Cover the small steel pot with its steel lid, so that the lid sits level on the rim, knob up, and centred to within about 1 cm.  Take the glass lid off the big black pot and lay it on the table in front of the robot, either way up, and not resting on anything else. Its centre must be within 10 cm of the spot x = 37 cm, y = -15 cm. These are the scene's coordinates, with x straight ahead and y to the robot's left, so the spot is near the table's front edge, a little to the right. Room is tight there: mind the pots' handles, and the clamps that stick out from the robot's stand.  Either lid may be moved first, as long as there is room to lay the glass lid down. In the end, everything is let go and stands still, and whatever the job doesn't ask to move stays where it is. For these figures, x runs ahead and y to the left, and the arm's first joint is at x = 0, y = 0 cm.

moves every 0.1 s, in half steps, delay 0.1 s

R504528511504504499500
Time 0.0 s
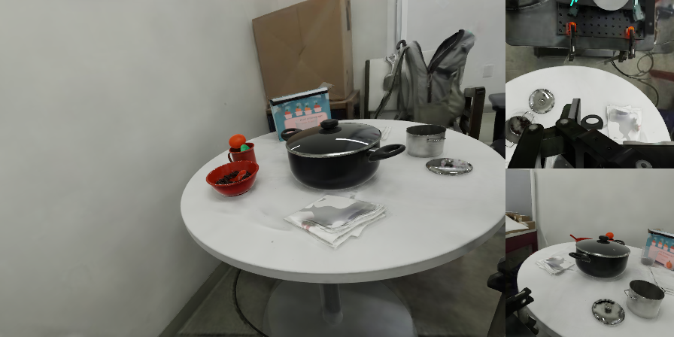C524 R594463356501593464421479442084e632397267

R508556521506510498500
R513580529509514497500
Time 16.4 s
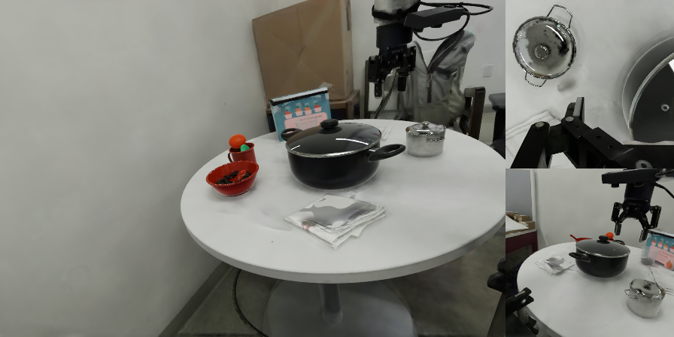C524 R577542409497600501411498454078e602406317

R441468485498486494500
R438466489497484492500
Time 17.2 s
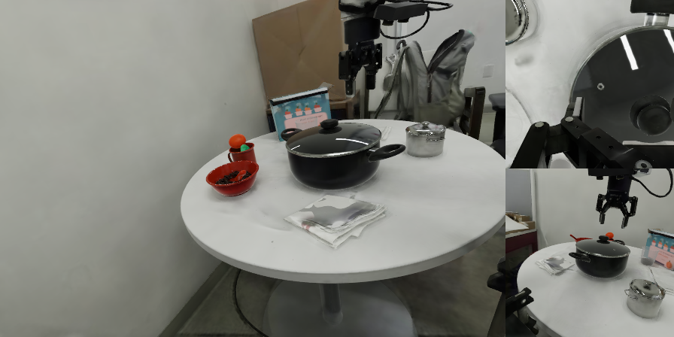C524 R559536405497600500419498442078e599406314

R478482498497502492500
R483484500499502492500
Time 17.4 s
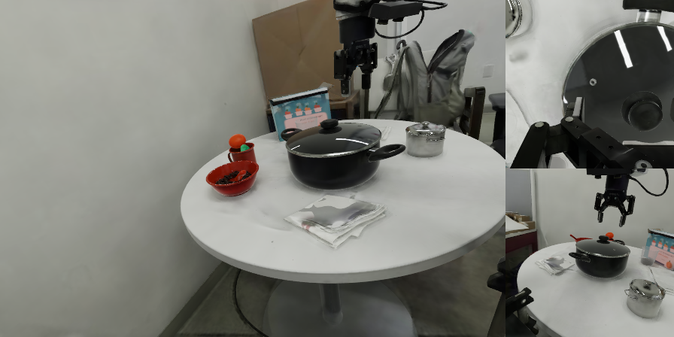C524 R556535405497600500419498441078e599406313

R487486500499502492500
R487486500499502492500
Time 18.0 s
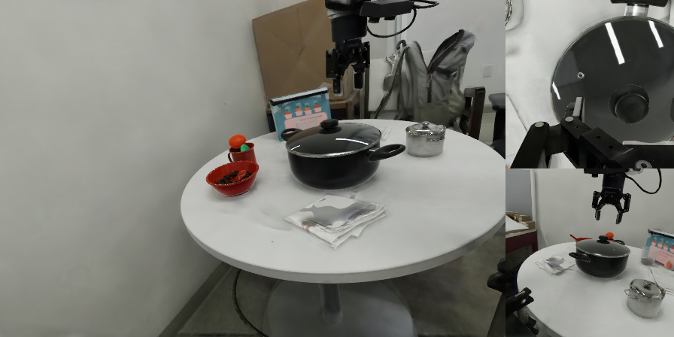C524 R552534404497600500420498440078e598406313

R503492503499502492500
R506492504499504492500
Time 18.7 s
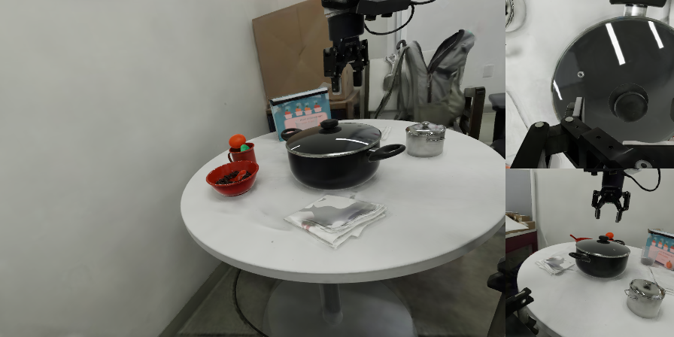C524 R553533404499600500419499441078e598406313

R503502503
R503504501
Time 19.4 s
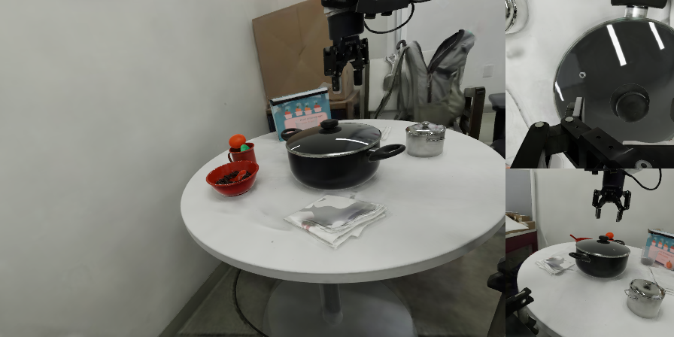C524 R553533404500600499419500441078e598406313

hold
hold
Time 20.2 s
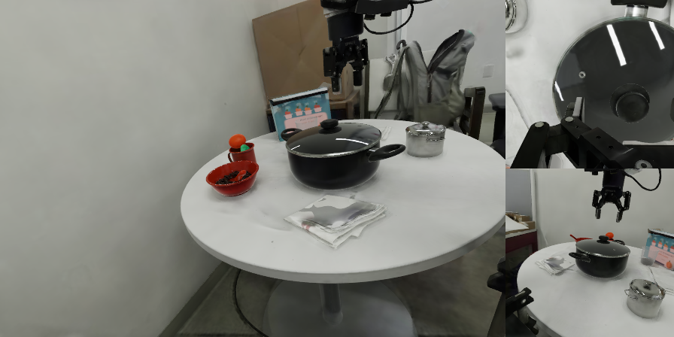C524 R553533404500600499419500441078e597406314

R444536523
R442556521
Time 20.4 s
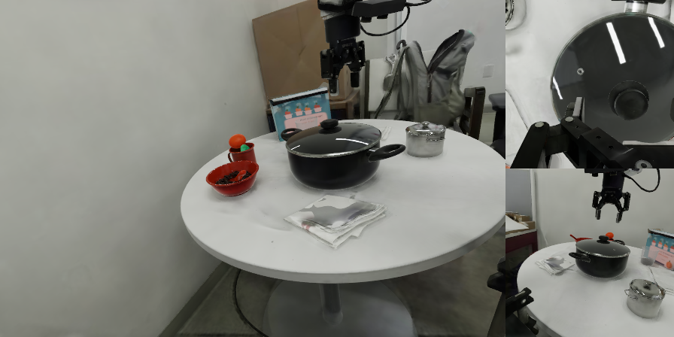C524 R549536406501600499420500441078e594408316

R447564519
R454566519
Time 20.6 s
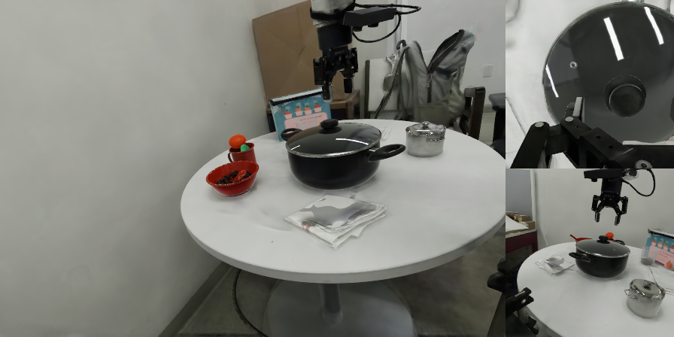C524 R546539407502600499420501440078e592410318

R465550515
R474544512
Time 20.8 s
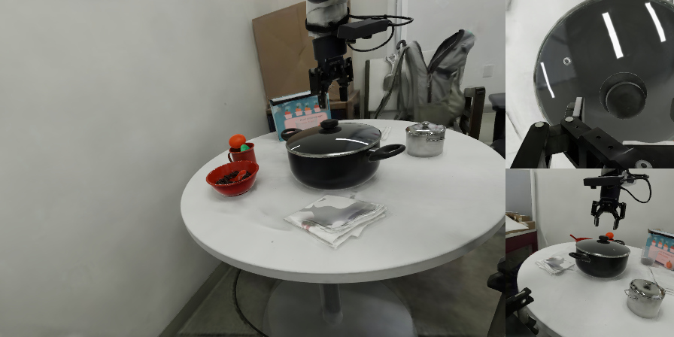C524 R544544408502600499420501440078e590413321

R479536508502504506500
R484532504502504506500
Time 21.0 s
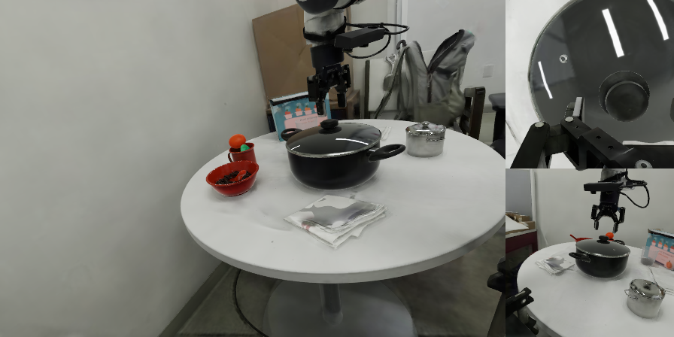C524 R544547409503600500420502440078e588414322

R485530501500504506500
R485524501500504504500
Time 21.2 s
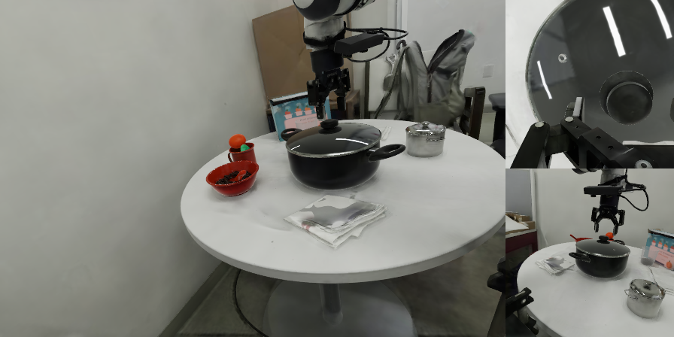C524 R543549409503600500420502440078e587416323

R485520501500504506500
R485520501500504506500
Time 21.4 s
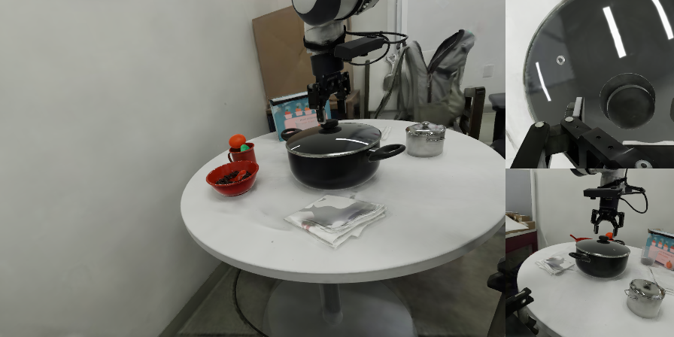C524 R543551409503600500420502440078e587416324

R485520499500504506500
R487522499500504506500
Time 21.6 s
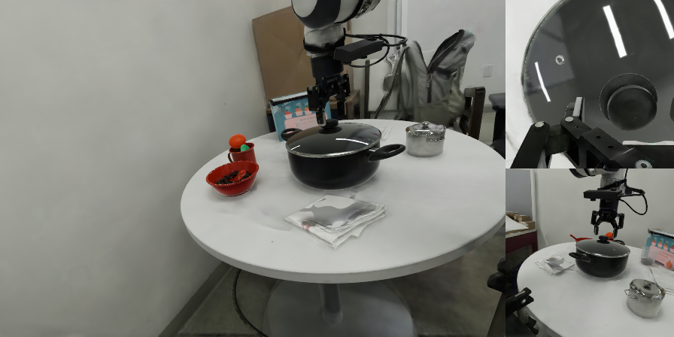C524 R543552409503600500420502440078e587417325

R487516500500502506500
R487510500500502506500
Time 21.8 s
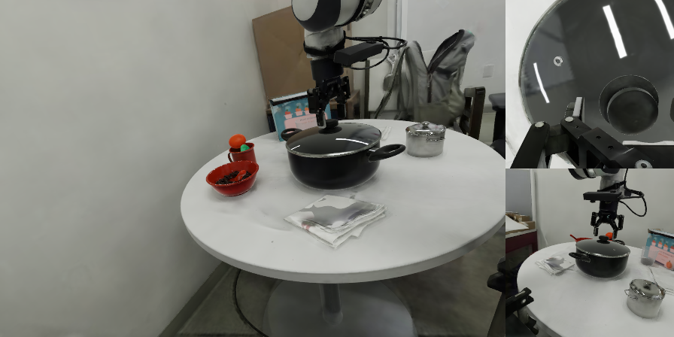C524 R543553409503600500420502440078e586418325

R487504500500502506500
R487502500500504506500
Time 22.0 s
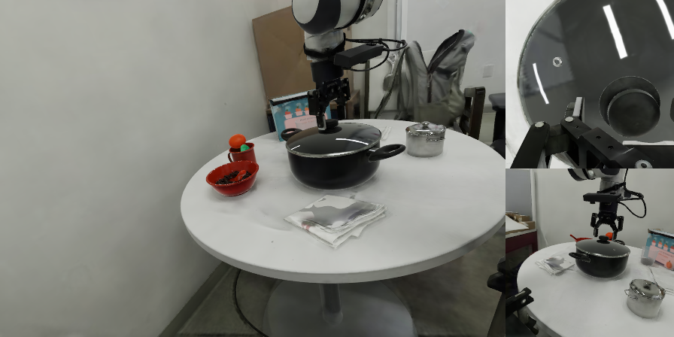C524 R543554409503600500420502441078e586418325

R489500500500504506500
R491500499
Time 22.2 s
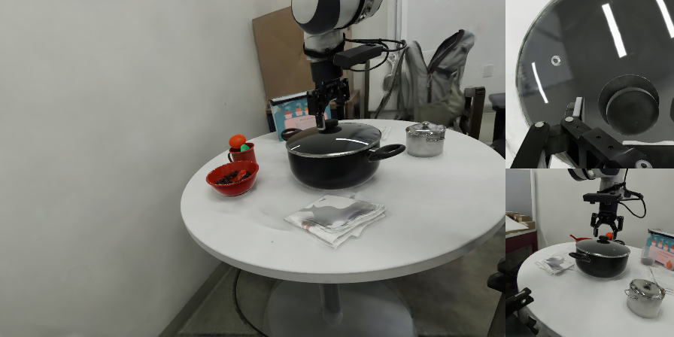C524 R542554409502600500419501441078e586418325

R496502500
hold
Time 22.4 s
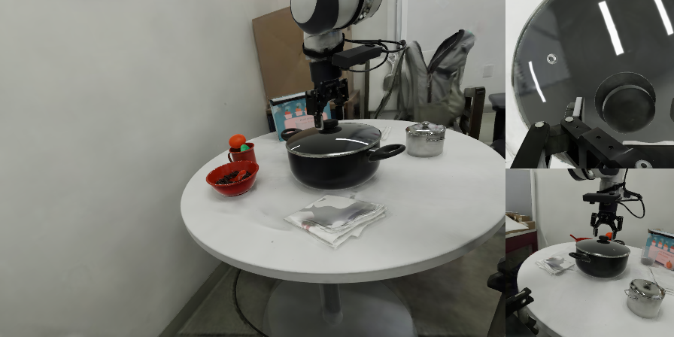C524 R541554409500600500419500442078e586418325

hold
hold
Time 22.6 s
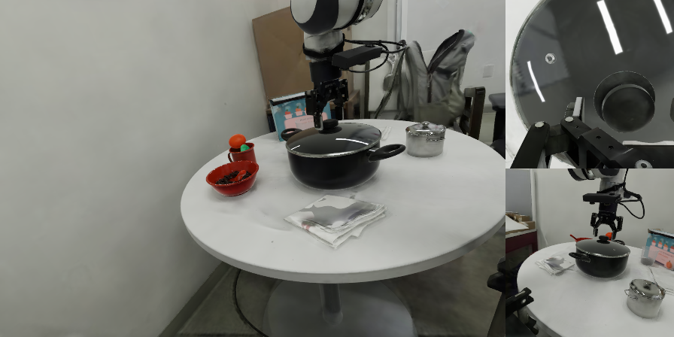C524 R542554409500600500418500442078e586418326

hold
hold
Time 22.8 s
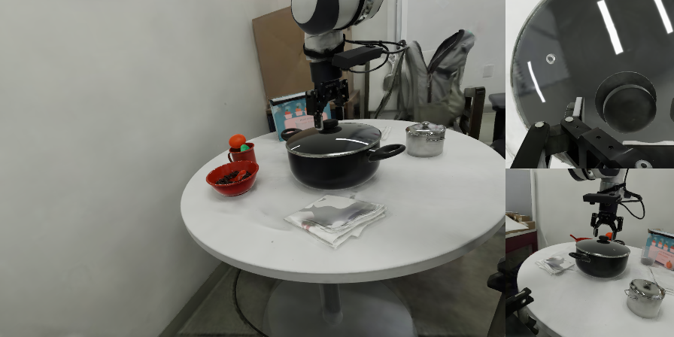C524 R541554409500600500419500442078e586418326

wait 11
R501498497500498500460
R501498497500500500460
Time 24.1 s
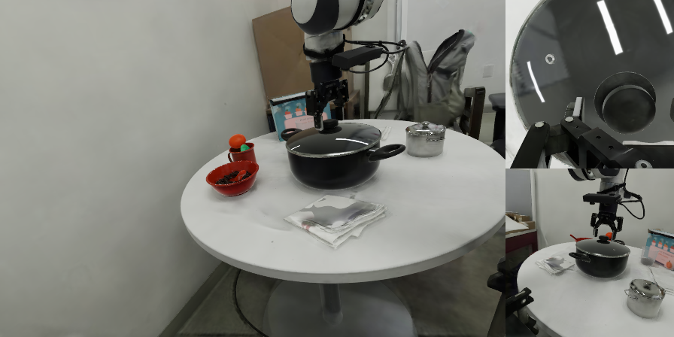C524 R542554409500600500419500442070e586418326

R502498499500500500460
R502498499500500500460
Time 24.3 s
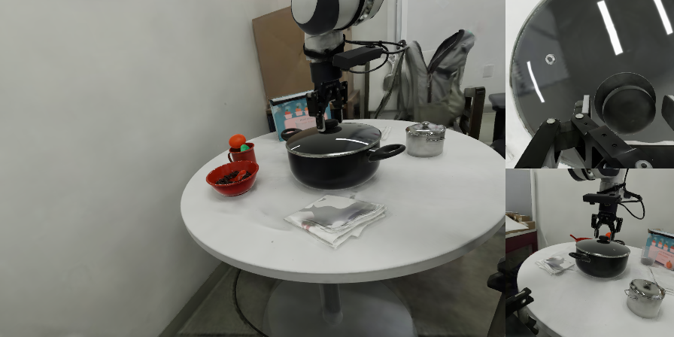C524 R542554409500600500419500442052e586418326

R500498500500500500460
R500498500500500500460
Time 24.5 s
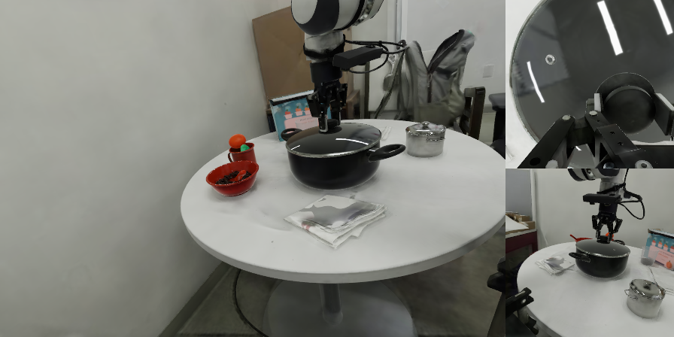C524 R542554409500600500419500442047e586418326

R500498500500500500460
R502498499500500500460
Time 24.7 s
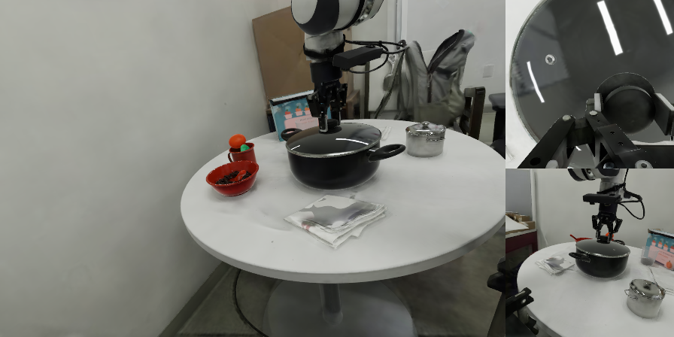C524 R542554409500600500419500442047e586418326

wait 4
R500478500
R499456503
R515430499
R530404495
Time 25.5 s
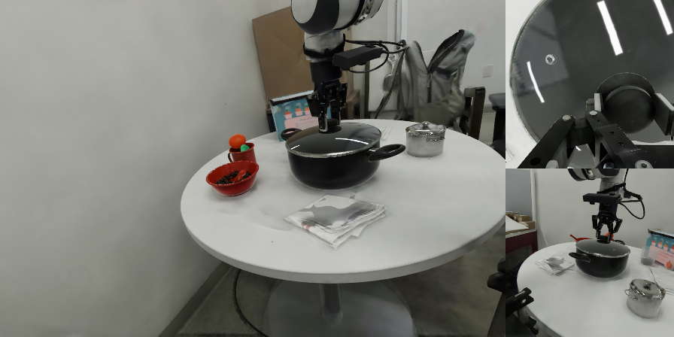C524 R542551409500600500419500442047e587417325

R559404487
R580414479
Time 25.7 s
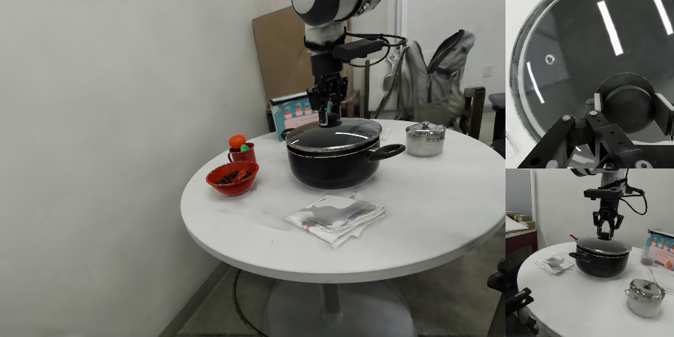C524 R545546409499600500419500442047e590413322

R594430472500500500490
R574450475
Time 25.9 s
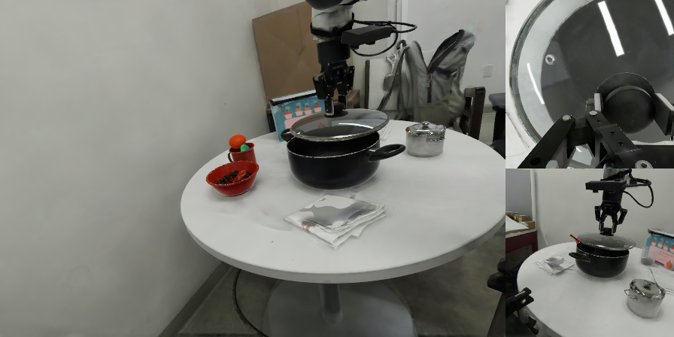C524 R552542408499600500418499442047e594410319

R575464472
R576472474504498499490
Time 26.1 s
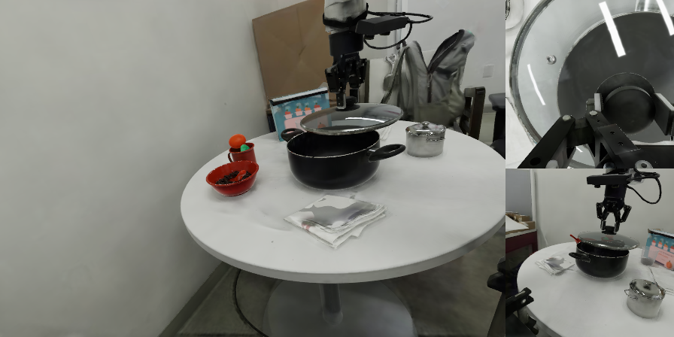C524 R557541406499600499418499442047e596408317

R585476477
R569476485506498500490
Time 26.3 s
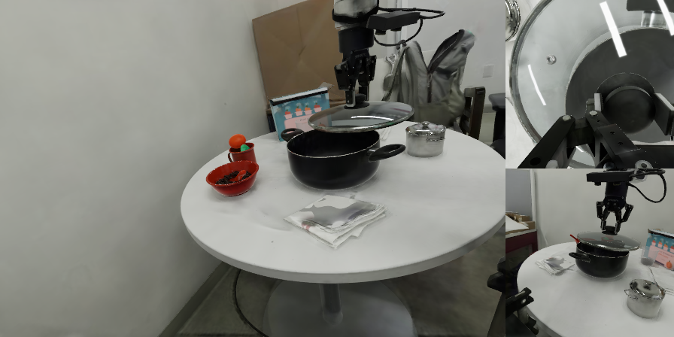C524 R563541404499600499418499442047e599406315

R574478486506498500490
R577478484508498499490
